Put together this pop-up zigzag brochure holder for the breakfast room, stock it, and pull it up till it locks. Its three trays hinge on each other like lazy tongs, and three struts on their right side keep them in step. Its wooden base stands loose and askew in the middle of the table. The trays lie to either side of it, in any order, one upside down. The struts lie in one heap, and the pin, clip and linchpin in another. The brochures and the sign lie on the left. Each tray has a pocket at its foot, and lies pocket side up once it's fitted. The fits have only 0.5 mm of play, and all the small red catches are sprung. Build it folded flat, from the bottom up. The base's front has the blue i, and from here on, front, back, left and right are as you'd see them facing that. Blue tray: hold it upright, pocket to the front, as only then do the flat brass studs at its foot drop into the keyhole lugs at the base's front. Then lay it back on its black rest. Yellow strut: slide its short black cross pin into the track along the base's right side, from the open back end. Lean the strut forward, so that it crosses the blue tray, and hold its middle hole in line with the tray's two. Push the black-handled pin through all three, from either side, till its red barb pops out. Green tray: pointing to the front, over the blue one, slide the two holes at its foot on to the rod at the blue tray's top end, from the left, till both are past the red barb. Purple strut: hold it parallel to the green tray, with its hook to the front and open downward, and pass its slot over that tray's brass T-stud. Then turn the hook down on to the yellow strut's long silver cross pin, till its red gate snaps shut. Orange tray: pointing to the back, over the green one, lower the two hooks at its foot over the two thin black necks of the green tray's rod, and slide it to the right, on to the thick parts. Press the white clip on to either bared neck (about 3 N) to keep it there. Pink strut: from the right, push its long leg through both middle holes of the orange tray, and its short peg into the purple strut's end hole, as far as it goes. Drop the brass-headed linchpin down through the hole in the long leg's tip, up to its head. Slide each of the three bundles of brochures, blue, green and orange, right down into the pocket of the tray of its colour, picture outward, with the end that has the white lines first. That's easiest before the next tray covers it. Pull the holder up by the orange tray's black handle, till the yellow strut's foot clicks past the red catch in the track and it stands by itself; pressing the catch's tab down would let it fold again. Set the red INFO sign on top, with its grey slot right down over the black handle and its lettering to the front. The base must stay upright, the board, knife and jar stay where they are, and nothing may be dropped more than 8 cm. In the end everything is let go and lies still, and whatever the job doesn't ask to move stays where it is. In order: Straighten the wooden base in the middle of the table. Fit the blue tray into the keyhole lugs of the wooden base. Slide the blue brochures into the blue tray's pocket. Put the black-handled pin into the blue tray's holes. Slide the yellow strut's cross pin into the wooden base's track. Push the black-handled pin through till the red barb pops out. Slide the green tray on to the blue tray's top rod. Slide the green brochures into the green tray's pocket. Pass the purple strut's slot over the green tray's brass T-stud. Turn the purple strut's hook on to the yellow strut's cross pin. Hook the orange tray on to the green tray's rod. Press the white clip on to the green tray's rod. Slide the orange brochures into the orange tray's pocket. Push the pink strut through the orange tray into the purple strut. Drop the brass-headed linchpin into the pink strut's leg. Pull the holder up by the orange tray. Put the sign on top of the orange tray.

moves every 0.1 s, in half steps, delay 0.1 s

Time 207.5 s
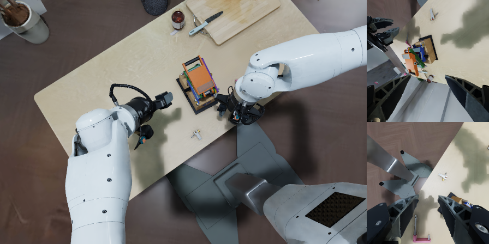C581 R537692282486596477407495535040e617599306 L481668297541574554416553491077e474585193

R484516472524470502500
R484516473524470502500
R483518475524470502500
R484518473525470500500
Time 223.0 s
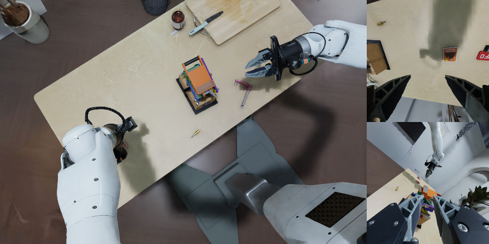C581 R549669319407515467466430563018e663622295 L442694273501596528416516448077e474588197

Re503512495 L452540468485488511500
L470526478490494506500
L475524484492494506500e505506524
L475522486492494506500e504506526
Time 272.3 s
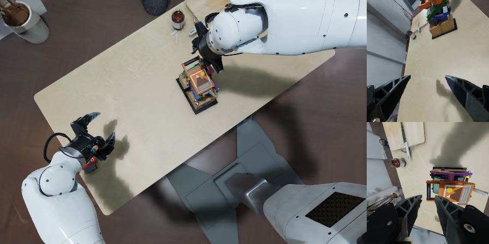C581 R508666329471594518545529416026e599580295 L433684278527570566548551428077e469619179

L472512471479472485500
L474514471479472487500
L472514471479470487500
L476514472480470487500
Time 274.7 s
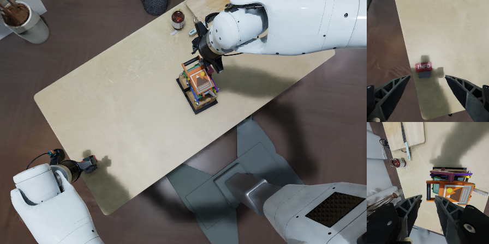C581 R508666329471594518545529416026e599580295 L406703243494598518591498540077e469620183

L493510488496486501500e498496508
L497510495498492500500e498492508
L493512494496496501500
L495514497498496501500
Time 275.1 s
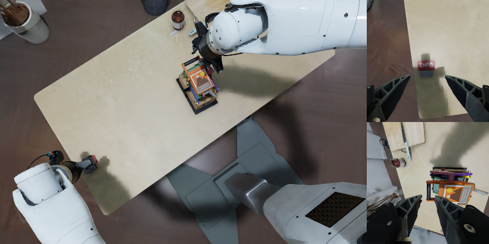C581 R508666329471594518545529416026e599580295 L405706242493598516588499547077e469621184

L498516500
L499516498498496500500
L499508498
hold
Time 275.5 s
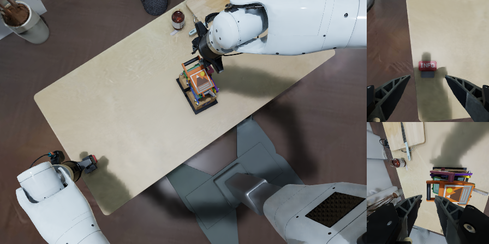C581 R508666329471594518545529416026e599581295 L405708241492599515587500549077e469622185

hold
hold
R496512501
R491526502
R489538503
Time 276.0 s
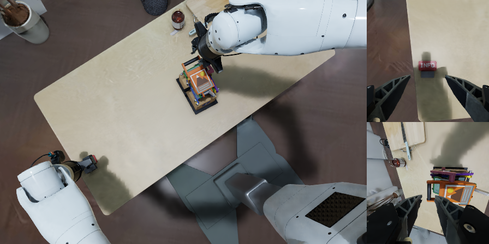C581 R507668329471594518545530416026e598582296 L405708241492599514587500549077e469622186

R491538504
R493532504
R495524503
R495518503
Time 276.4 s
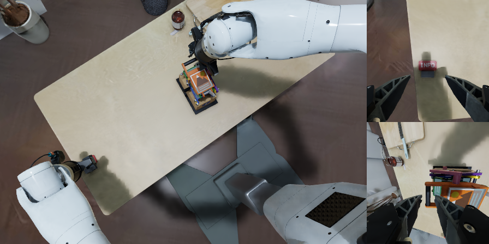C581 R506674330471594518545530416026e596586296 L405708241492599514587500549077e469622186

R495516503
R495516503
R497514503
R497512503
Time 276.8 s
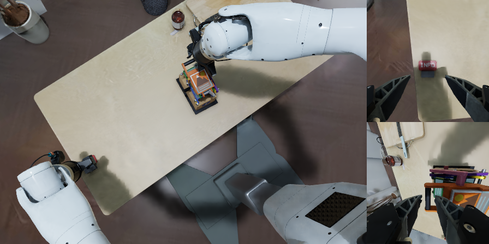C581 R505678330471594518545529416026e594588296 L405708241492599514587500549077e469622186

R497514503
R498510501
R500504500
hold
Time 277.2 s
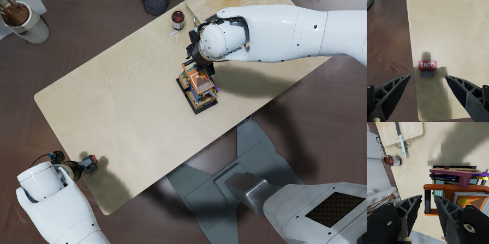C581 R504679331472594518545529416026e593589296 L405708241492599514587500549077e469622186

hold
R500500500500500500474
R500500500500500500474
R500498500500500500487
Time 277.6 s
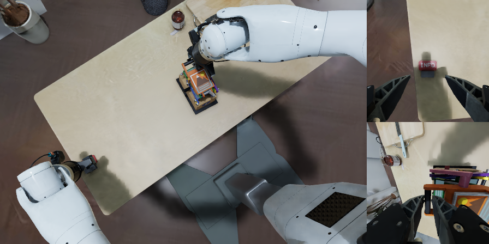C581 R504679331471594518545529416012e593589296 L405708241492599514587500549077e469622186

R500498500500500500489
R500500500500500500489
R500500500500500500489
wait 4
R500492500502500500490
R500484498504500501490
R500472498507500504490
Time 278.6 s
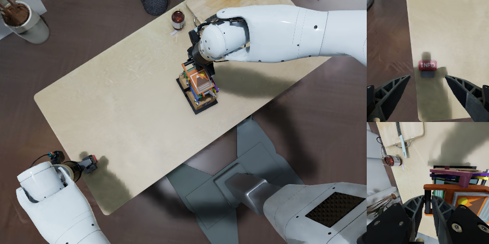C581 R505678331472594519545531416012e594588296 L405708241492599514587500549077e469622186

R501466496509500506490
R502458492511500507490
R500452492513500507490
R500448490512500509490
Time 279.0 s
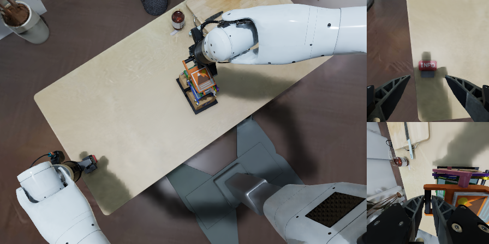C581 R505672330468591526544538419012e598584296 L405708241492599514587500549077e469622186

R502448490512500509490
R502448490512500509490
R501450488514500510490
R503450488514500510490
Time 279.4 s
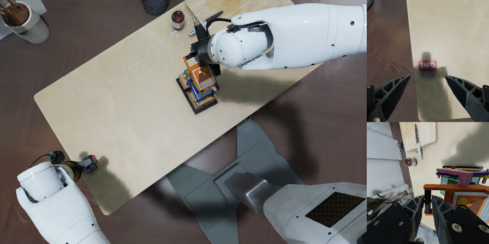C581 R506662329463586535541549423012e603579296 L405708241492599514587500549077e469622186

R503450486515498508490
R503448488515498508490e518464484
R501450486514500510490e517462481
R505450489516500510490
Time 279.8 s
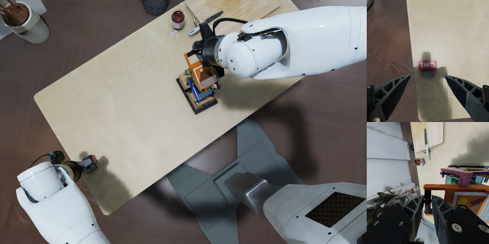C581 R506651327457578545537561430012e608573294 L405708241492599514587500549077e469622186

R507452487517498508490
R505450487516500510490
R504450484516500510490e516466477
R506452483516498510490e513462472
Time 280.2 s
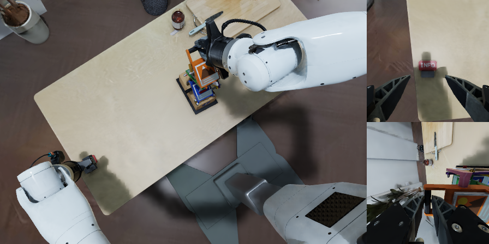C581 R507644325453571553533569436012e612569292 L405708241492599514587500549077e469622186

R508448485520498509490
R508458485517500508490
R505464487513500507490
R503472488511500507490e501470471
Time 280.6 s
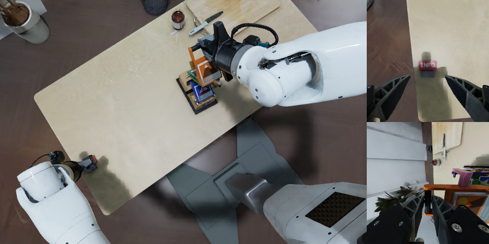C581 R509635323449561561529578445012e614563288 L405708241492599514587500549077e469622186

R502478490509500506490e496466466
R503486497508500502490
R502494500
hold
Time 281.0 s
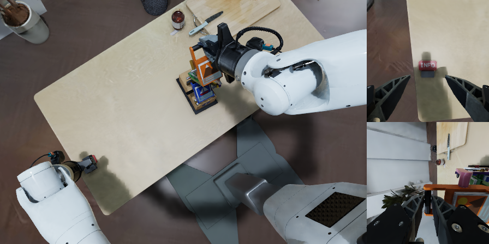C581 R509632321448557564527582449012e614559284 L405708241492599514587500549077e469622186

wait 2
R498502501498500500490
R497506503496500499490
R497508505494500499490
R497512505e490488483
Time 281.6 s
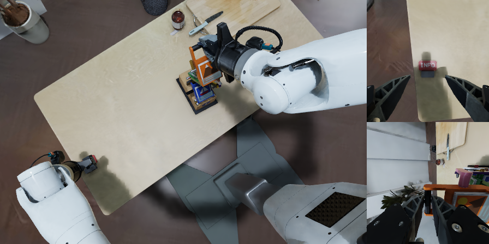C581 R509633321448558562528581448012e614559284 L405708241492599514587500549077e469622186

R497510505497500497490e486484480
R499506506497500497490
R499504506
R499508504496500499490
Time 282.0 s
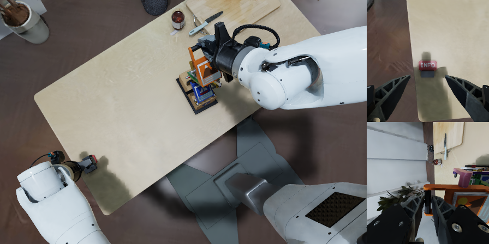C581 R509634322449561561529579446012e612558282 L405708241492599514587500549077e469622186

R499510506495500497490
R497510505e490496491
R497510505497500497490e490496491
R499512504497500497490
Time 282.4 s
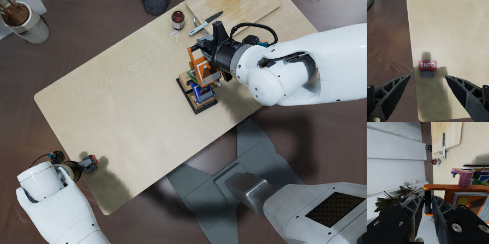C581 R508636323450563559530577444012e611558282 L405708241492599514587500549077e469622186

R501514504495500497490
R501516502495500497490
R501518502495500497490
R500500500500500500490
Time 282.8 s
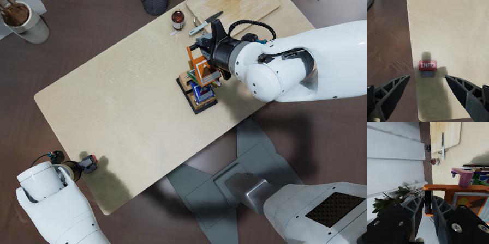C581 R508636324450565558531576442012e610558281 L405708241492599514587500549077e469622186

R500500500
hold
hold
hold
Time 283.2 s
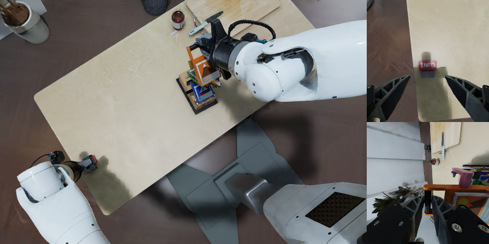C581 R508636324450564558531576442012e610558281 L405708241492599514587500549077e469622186

R500502500498500500514
R500502500498500500513
R500502500500500500511
hold
hold
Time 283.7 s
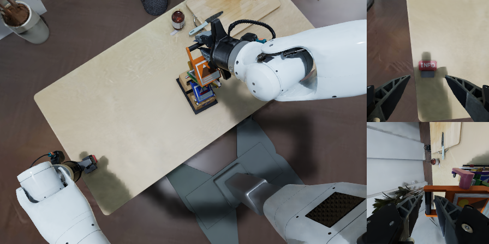C581 R507637324450564558530576442023e610558281 L405708241492599514587500549077e469622186

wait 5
R512486486 L500518502
R523470473 L497536503
R540454481 L499554504
R553450494 L501560504
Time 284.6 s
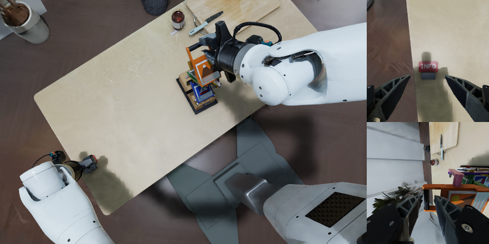C581 R511634321450565557531575442024e614556280 L404712242492599515587500549077e470624188

R550456504 L501554502
R551466518 L501540502
R556472534 L500532502
R556474540 L500528502
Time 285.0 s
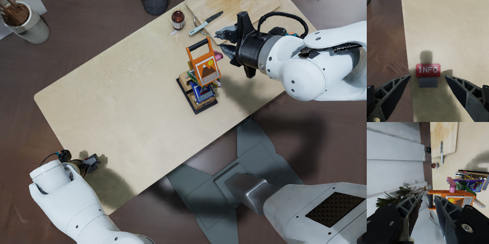C581 R523626323450565557531575442024e627553277 L404722243492599515587500550077e472629195

R554474542 L500524502
R555476544 L500518502
R553478544 L500516500
R533486526 L502510500
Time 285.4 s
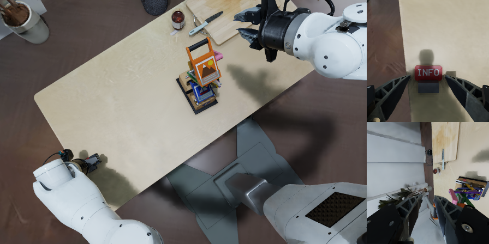C581 R532622330450565557531575442024e637553276 L403725243492599515587500550077e473632199

R525488523 L502506500
R525488523
R529488525
R523488522
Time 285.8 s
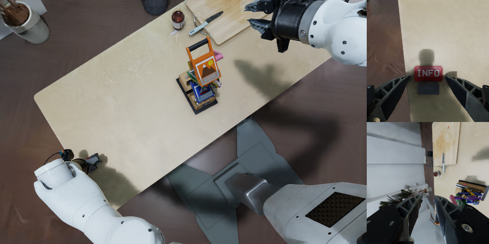C581 R538620335450565557531575442024e642554275 L403726243492599515587500550077e473632200

R517490516
R511490513
R512492511
R514492512
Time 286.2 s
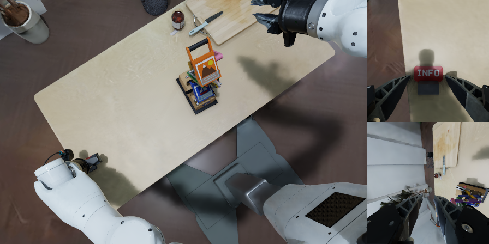C581 R540619337450565557531575442024e644554274 L403726243492599515587500550077e473632201

R514492512
R511492513
R510492511
R506494508
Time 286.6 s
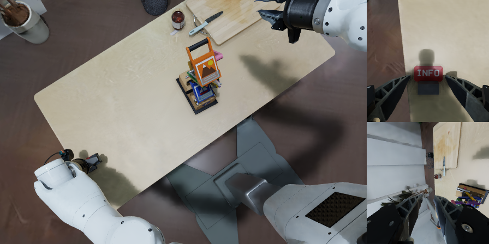C581 R543618339450565557531575442024e646554274 L403726243492599515587500550077e473632201

R501496504
R501496502
hold
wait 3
L502500500500500500460
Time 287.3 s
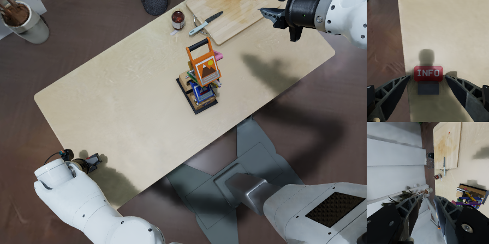C581 R543618339450565558531575442024e647555274 L403726243492599515587500550078e473632200

L502500500500500500460
L500500498500500500460
L500500498500500500460
L500500498500500500460
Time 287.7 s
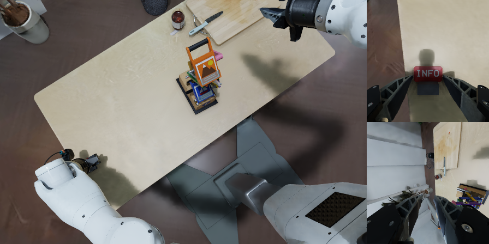C581 R543618339450565558531576442024e647555274 L403726243492599515587500549065e473632200

hold
hold
hold
L500474500
L500446500
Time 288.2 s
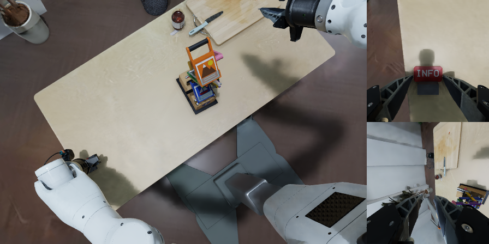C581 R543618339450565558531576442024e647555274 L404725242492599513587500549065e472630198

L475410508502512507490
L457392514503524515490
L440388518506526520490
L433392521507526520490
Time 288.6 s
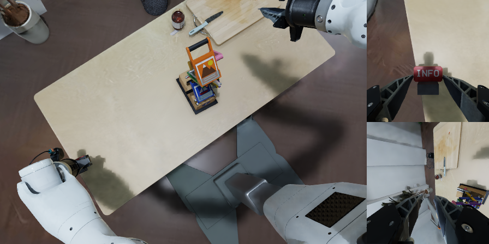C581 R543618339450565558531576442024e647555274 L397707244486598516592507537065e470622192

L460392531507524520490
L491390545507524520490
L525392558512526519490
L541396561514524520490
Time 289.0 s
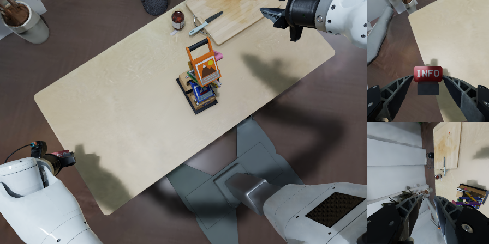C581 R543618339450565558531576442024e647555274 L394686251476594524596519522065e469614186

L556402565518522519490
L562406566520522519490
L567410562521522517490
L569412562521520517490
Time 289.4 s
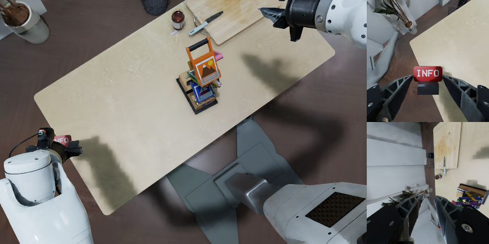C581 R543618339450565558531576442024e647555274 L405669263469587539595530511065e469610174

L569414562523518516490
L573416563525518516490
L574418561527516515490
L578420562527514515490
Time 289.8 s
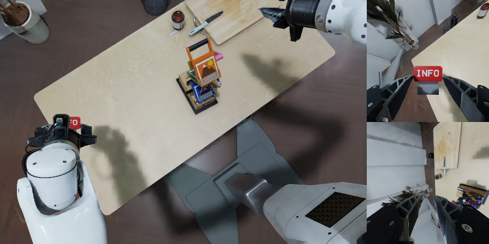C581 R543618339450565558531576442024e647555274 L419652276465575556592539506065e471609167

L579424558528512513490
L581424559530512511490
L579424558531510509490
L581426559531508509490
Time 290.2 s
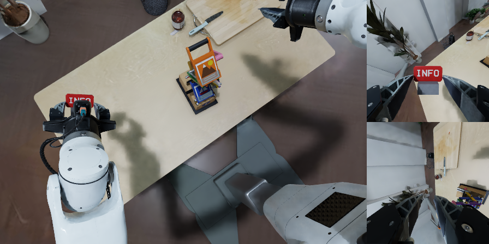C581 R543618339450565558531576442024e647555274 L434637287463558572589545509065e471610164

L582426559531508507490
L586430562532508506490
L584430559534504502490
L588432560534504502490e493490531
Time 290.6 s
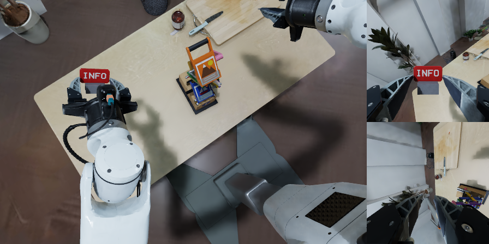C581 R543618339450565558531576442024e647555274 L449623299463538585587545518065e471609167

L591434559533504500490e490490541
L591432559533502500490
L580444550530502497490
L572460542524502495490
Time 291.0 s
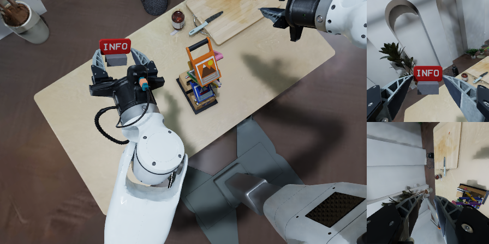C581 R543618339450565558531576442024e647555274 L466610310463518591588539527065e469609175

L561464537519500496490
L547474528513502497490
L547476526515500496490
L553472529520498494490
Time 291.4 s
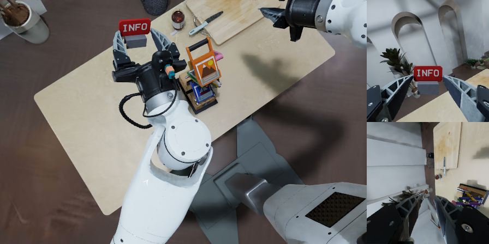C581 R543618339450565558531576442024e647555274 L474605315462509592588534532065e469609183

L574472536520500493490
L550480524514500495490
L554492523514502495490
L560496523518498492490
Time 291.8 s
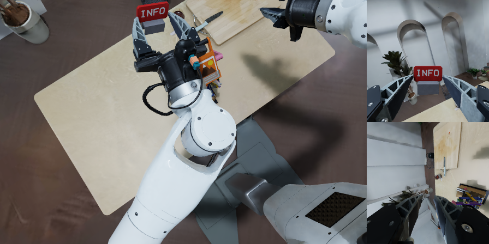C581 R543618339450565558531576442024e647555274 L484600321460498592589525539065e470611196

L577502529521498491490
L555506519512500495490e514524553
L541530508510500492490e512536536
L536544496517496490490
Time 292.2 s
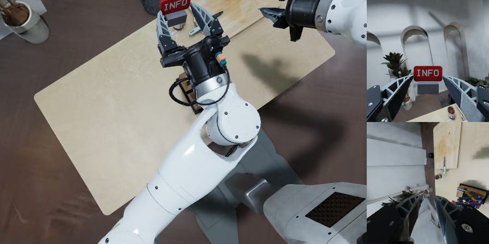C581 R543618339450565558531576442024e647555274 L494600324458489590589516543065e472616206

L552564496517498488490
L541550500511500490490
L533544500506500491490
L523536497510498492490
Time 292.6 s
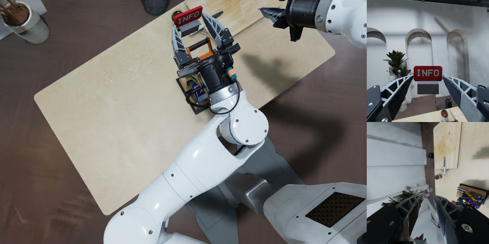C581 R543618339450565558531576442024e647555274 L502609323455483588588505546065e475624211

L525540500508500494490
L518534500506500493490e516546510
L513522499505498495490e515544506
L506522499
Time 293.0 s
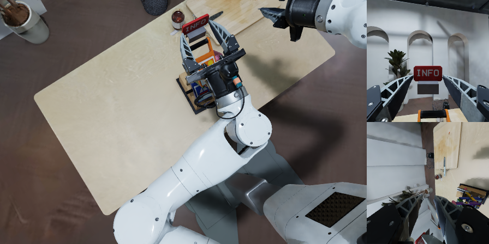C581 R543618339450565558531576442024e647555274 L506616322454480586588499547065e477629214

L506518501
L503516503
L503516503502500499490e509532496
L504514501e512538495
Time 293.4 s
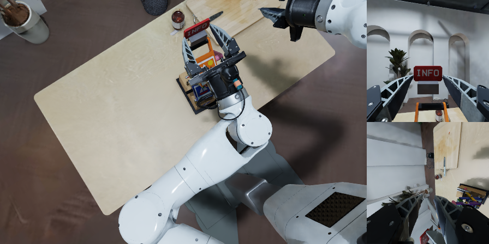C581 R543618339450565558531576442024e647555274 L506618323453479586588499547065e479633214

L504520501
L502510500
hold
Le504510499
